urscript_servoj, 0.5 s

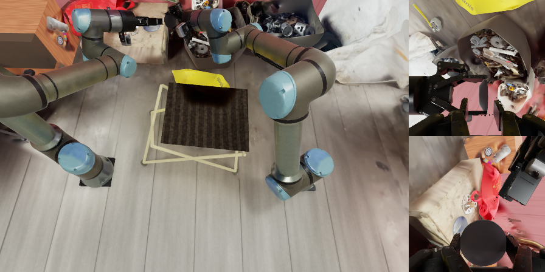R joints 120 -62 87 -175 -72 80, 601 131 345, 55 69 -47, 30 37 88, 63. L joints 59 -88 118 -182 -111 -21, 552 184 380, 53 -72 -44, 55 69 -47, 37. Camera -282 -15 1104, 40 -1 -92, 1 -100 2
servoj([2.1011, -1.0908, 1.5244, -3.0554, -1.2480, 1.3992]) # right
rq_move(71) # right
servoj([1.0362, -1.5410, 2.0538, -3.1737, -1.9306, -0.3609]) # left
rq_move(146) # left

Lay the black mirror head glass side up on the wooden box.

servoj([2.1001, -1.0935, 1.5288, -3.0590, -1.2430, 1.3935]) # right
rq_move(102) # right
servoj([1.0324, -1.4906, 2.0274, -3.1996, -1.9270, -0.3618]) # left
rq_move(170) # left
